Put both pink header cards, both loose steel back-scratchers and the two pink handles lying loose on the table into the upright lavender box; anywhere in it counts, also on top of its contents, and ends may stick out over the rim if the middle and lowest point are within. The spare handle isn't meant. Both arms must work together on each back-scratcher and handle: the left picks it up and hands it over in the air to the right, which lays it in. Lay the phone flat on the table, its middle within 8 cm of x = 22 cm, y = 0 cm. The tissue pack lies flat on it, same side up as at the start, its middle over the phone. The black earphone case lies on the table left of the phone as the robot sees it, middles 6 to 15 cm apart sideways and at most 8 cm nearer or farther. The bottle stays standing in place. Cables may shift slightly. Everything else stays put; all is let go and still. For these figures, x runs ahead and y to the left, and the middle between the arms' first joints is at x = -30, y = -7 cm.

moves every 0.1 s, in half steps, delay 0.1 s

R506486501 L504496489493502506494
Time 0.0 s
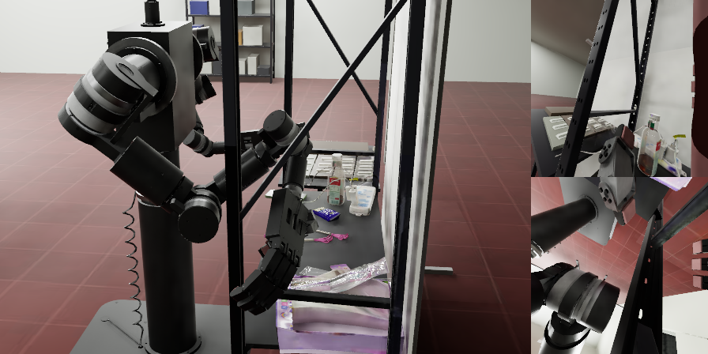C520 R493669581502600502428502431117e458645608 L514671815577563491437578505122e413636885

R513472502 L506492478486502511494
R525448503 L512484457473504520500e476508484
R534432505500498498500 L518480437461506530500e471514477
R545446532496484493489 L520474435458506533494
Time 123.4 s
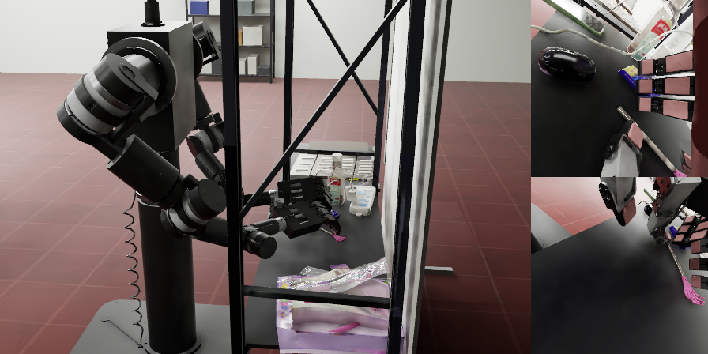C520 R520717725489505599580560506116e444655613 L545722758560562450429514431037e435664804

Le492498489
hold
hold
hold
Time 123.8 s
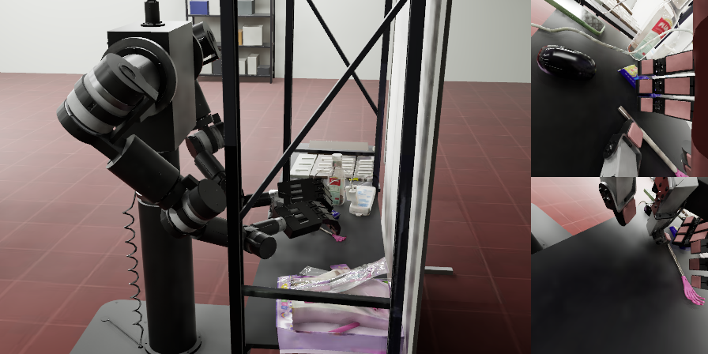C520 R520717725489504599580560506116e444655613 L545723757560562450429514431037e434664802

hold
hold
R500502500500498500500
R500504500
R502504500
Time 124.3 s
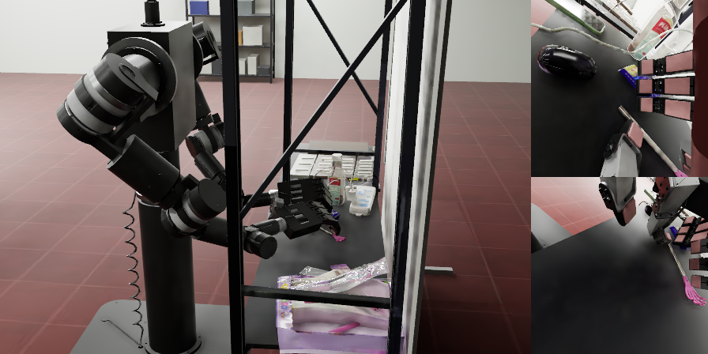C520 R520717724488504599580560507116e444655613 L545723757560562450429514431037e434664802

R500504502
R500504502
R500504500
R500506500e486504511
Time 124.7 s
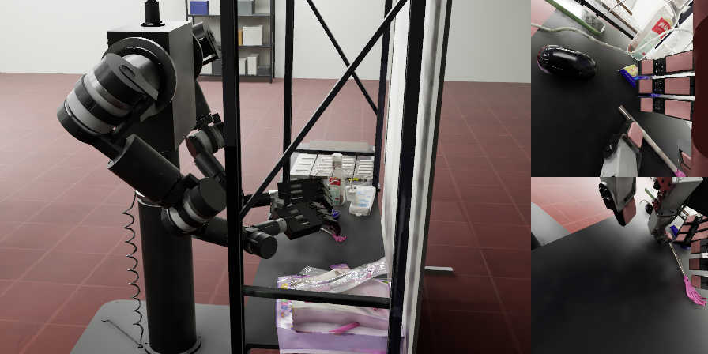C520 R520718725488504599580560507116e444655614 L545723758560562450429514431037e434664802

R500506500e484504513
hold
hold
hold
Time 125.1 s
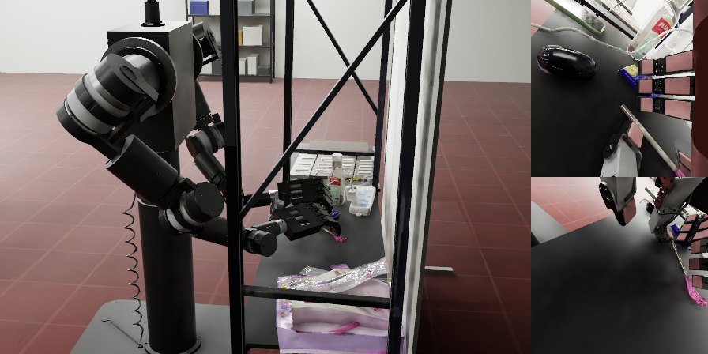C520 R520719725488505599580560507116e442655616 L545723758560562450429514431037e434664802

hold
hold
hold
L500500500500500500493
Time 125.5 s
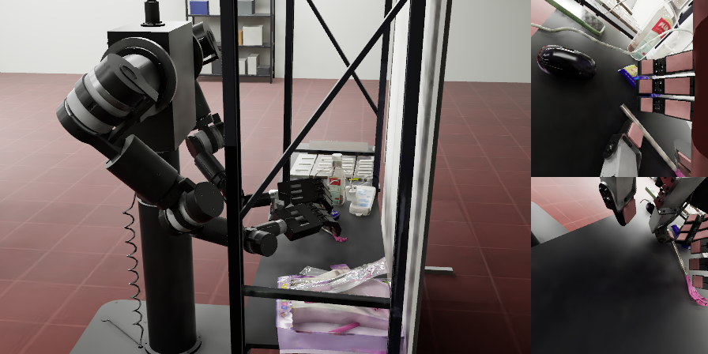C520 R520719725488504599580560507116e442655616 L545723758560562450429514431037e434664802

L500502498502500500493
L498502500500500498489
L498502500496500499487
L500502500496500501493
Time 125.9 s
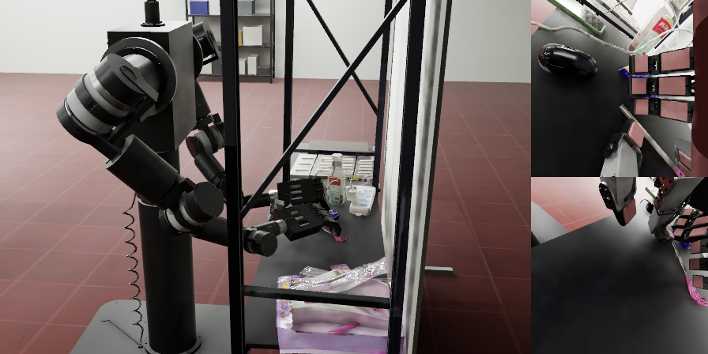C520 R520719725488504599580560507116e442655616 L545723757561561449429514431016e434664802

L500502500498500500491
L500500500500500500507
Le491500494
Le493500493
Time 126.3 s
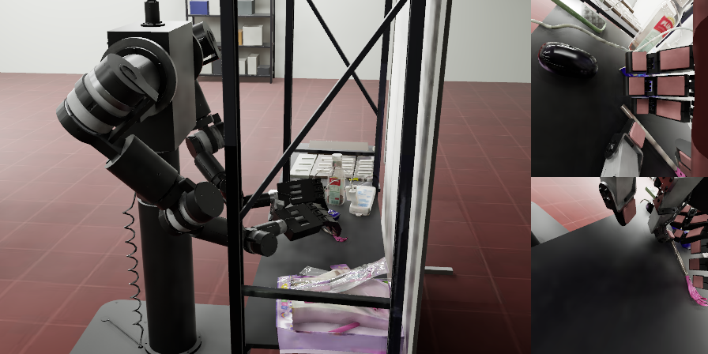C520 R520719725488504599580560507116e442655616 L545723757561561448429513431005e434664802

hold
hold
hold
hold
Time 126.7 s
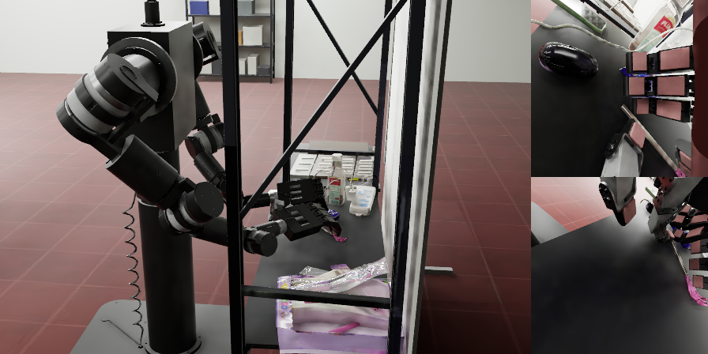C520 R520719725488504599580560507116e442655615 L544723757561561449429513431005e433664802

R500486498
R501474496
R502460481502504500500 L500498500
R502448469502510500500
R506444448505520503487e425532464 L498482500
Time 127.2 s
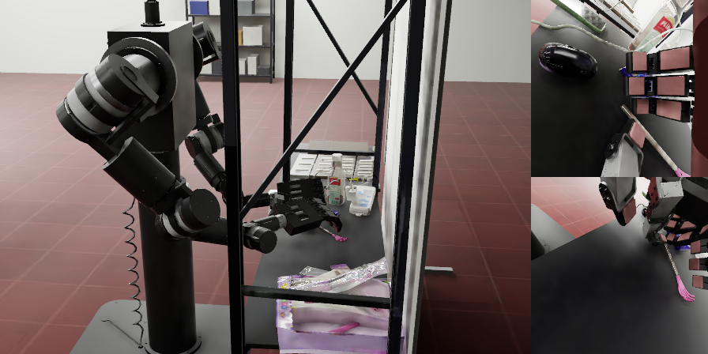C520 R521712722490505599580559505116e439658610 L544723757561561449429513431005e433664802

R510444431509526504487 L498464498
R513452424509528502490 L496460499
R509454431507528503489 L496464501
R505468452507520503500 L498480500
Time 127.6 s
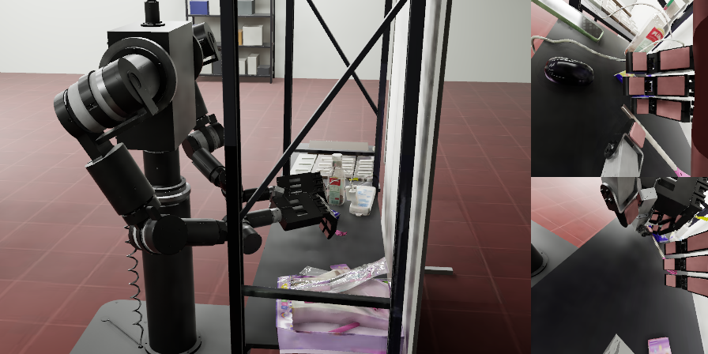C520 R523701708509500600579560493091e423663605 L544716757561561449429513431005e430664804

R502480471505512503500 L500496500
R501490485500506502500 L500500502
R500496498
hold
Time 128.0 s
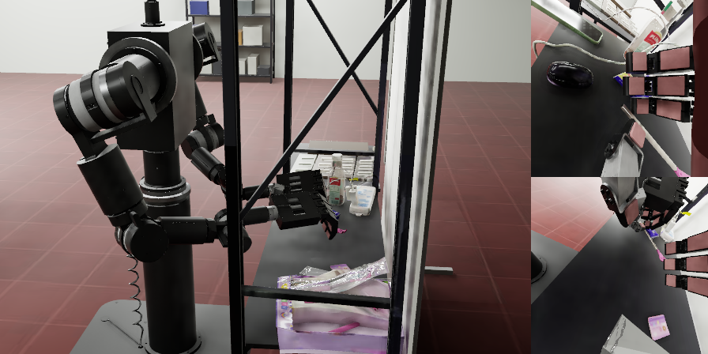C520 R523697703517498599577562488092e414664607 L544715757561561448429513431005e429665805

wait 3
R505492493504506501500 L502494489492500502500
R509484486507512503500 L504488479484498501500
R518468476511524506488 L508474458468494504500
R526454466516536509488 L510462439456492507500
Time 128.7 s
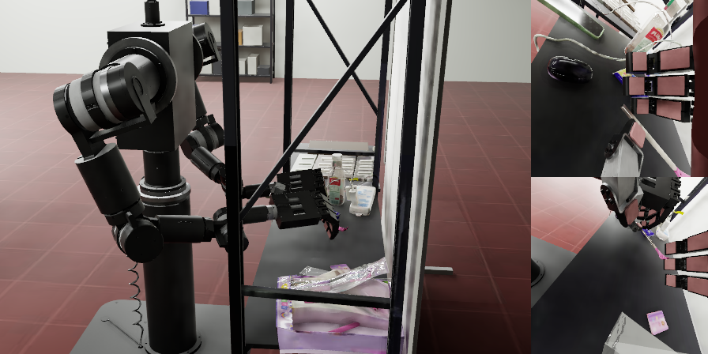C520 R525694700524495597576563484085e410663612 L544713753561556444429505429005e429664803

R527450462519540513493 L512456430451492508500
R529450460519540513491 L514456428446494507500
R531450459520538510493 L514454426446494507500
R533450459520536510491 L512452426449492508500
